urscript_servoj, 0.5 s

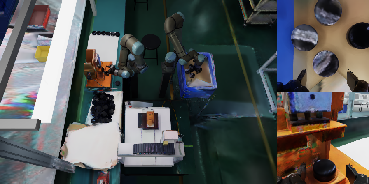R joints 41 -78 155 -209 -153 -134, 139 -525 177, -47 -81 -34, -87 50 0, 73. L joints 129 -109 146 -127 -91 40, 129 484 69, 0 0 -100, 0 100 0, 75. Camera 1319 -154 1963, -45 0 -89, 0 100 0
servoj([0.7239, -1.3650, 2.7085, -3.6480, -2.6641, -2.3450]) # right
rq_move(42) # right
servoj([2.2490, -1.9032, 2.5446, -2.2148, -1.5829, 0.6922]) # left
rq_move(38) # left

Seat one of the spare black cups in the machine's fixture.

rq_move(44) # right
servoj([2.2700, -1.7907, 2.6184, -2.4015, -1.5820, 0.7129]) # left
rq_move(40) # left
